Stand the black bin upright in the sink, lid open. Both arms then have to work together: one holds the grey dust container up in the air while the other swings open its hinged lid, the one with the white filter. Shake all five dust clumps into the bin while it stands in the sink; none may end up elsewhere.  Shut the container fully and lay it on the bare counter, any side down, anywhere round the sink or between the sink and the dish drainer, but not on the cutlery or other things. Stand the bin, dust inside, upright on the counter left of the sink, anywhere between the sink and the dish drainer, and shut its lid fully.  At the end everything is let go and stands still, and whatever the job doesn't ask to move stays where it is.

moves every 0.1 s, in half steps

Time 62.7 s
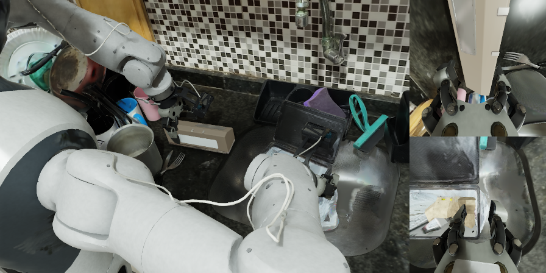C543 R537680383544574551576500435051e504592283 L450679442516599507461512409080e384561437

R500510502
R500506500500500500460
R500504498500500500460
R498504498500500500463
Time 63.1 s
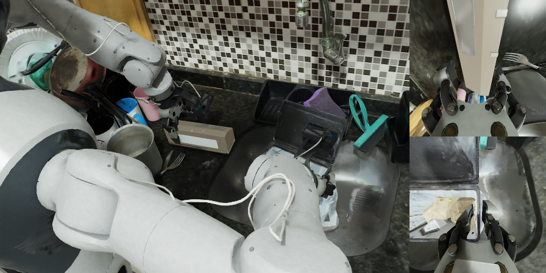C543 R538681384544573551575500434013e504593283 L450679441516599506461512409080e384561437

R498502500500500500482
R498502500500500502495
R498502500500500502495
R498502500500500500495
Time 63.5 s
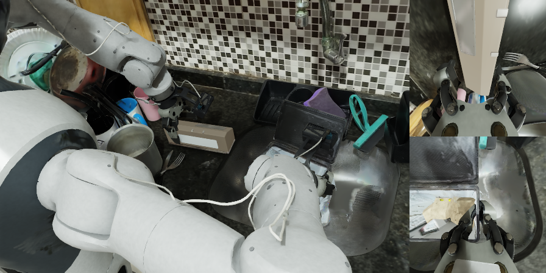C543 R538681384544573551575500434007e504593283 L450679441516599506461512409080e384561437

hold
hold
hold
hold
R498476500500498502495 L500474500
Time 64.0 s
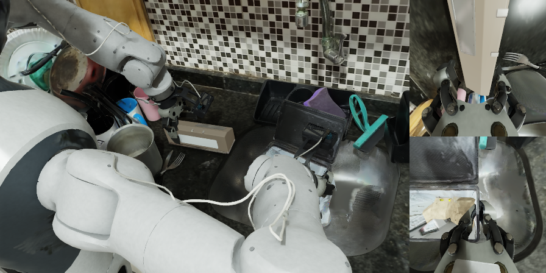C543 R537681383544574551576501434007e503592283 L450678441515599506461512409080e384560437

R496452500501498504495 L500450500
R497412512504486500495 L504412500
R495386524506472497495 L504390500
R491378525507468495495 L505378509499496494500
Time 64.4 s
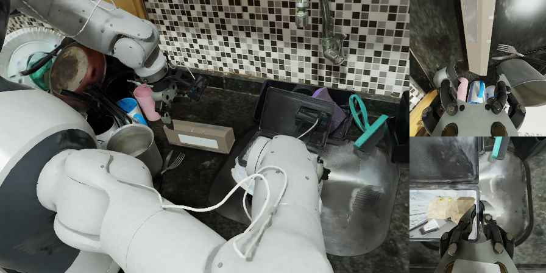C543 R532667386532576557584504446007e499586278 L450661441515599506462511408080e377552435

R489380523505468493495 L502380512497494492500e439454501
R483380522505470493495 L496392530494488485500e421466516
R479378522505474495495 L495400540487484476500
R480392518505480495495e479476487 L489430543487484478500
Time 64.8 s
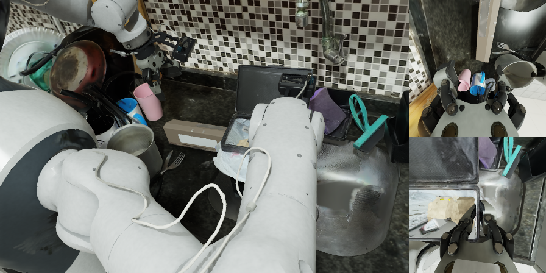C543 R526646389520575563594504465007e494582274 L449640448526596501471509405080e363545438

R484406516505484495495e485480492 L491454539489484478500
R485426508502486496495 L488472531490486483500
R493446509504492497495 L491480523493490489500
R497452508505494495495 L494484517495494491496
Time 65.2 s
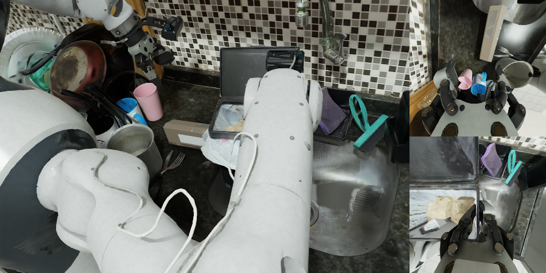C543 R522635391514575565597504474007e492580273 L447635453537593498480506402079e353545441

R493454507502494496495 L496486516495494491500
R495454509502494496495 L496488518495492493500
R497460510504496497495 L496492514495494493500
R497468510504496499495 L497492512497496494500
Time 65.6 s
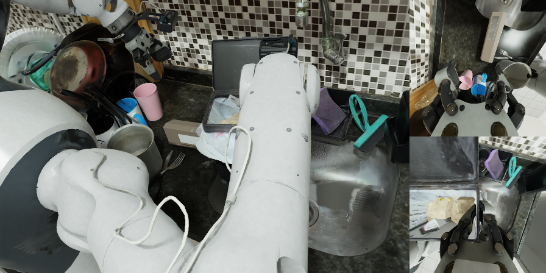C543 R520629392512575565598503478007e492580273 L446632456542591497484504401076e350546442

R497472508 L495496509497496496500
R499474508504498499495 L497496506
R501476506 L497496506498498498500
R501478504502498498495 L499496506
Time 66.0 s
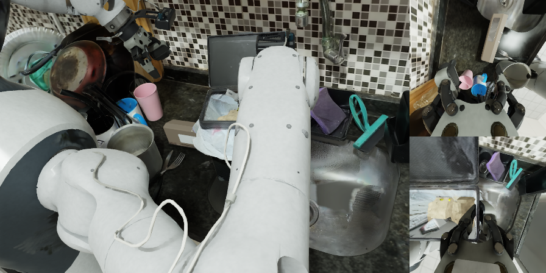C543 R519626393511575566598504480007e493581273 L446632457543590496486503401076e348546442

R501478506 L499496508499496496500
R501478506504498497495 L499496508
R501480506 L497498506
R501484504
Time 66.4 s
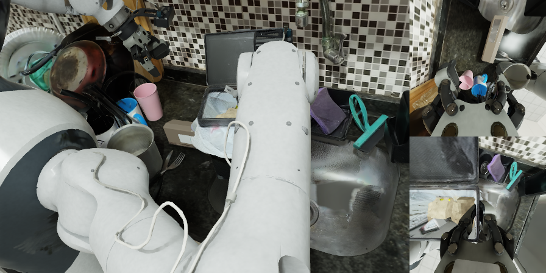C543 R519625393510574566598503481007e493581273 L446631458545589496487502401076e347546443

R504486502
R504488502
R504488502
R504488502
R504488502
R504492500
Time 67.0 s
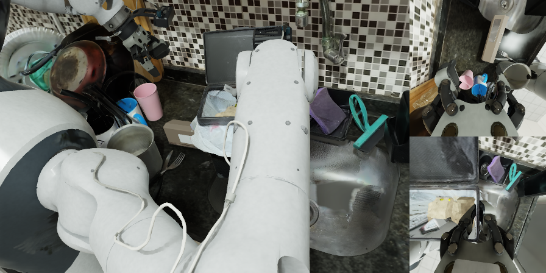C543 R519624393511574567598503481007e493581273 L446631458545589496487502401076e347546443

R504496500
hold
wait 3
R490490517500498500495 L497494512495496493500
R477482535 L493486521492490487500
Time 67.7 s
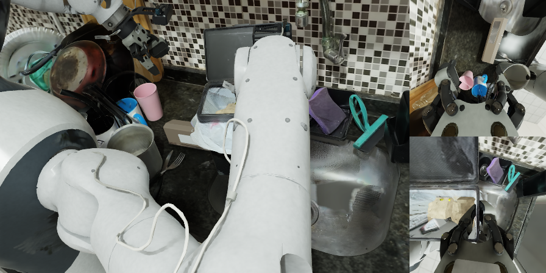C543 R518622395512574567598502480007e495583275 L446630460548588496489501401076e345547443

R465482556500496500495 L490484533490486485500
R460486564 L488484533488486484500
R460488564502494502495 L488486531490488485500
R462492566501496504495 L490486533490488485495
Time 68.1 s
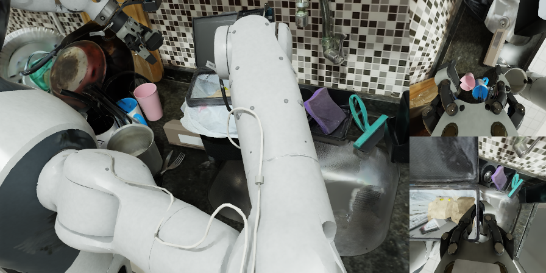C543 R513619406512574566598501481007e506594288 L444626467559581494498494400075e337549445

R461498570 L490486533490486485495
R455498573503496504495 L490486533490486485500
R454496575504498502495 L488484533490486485500
R456494575 L488484533488486482500
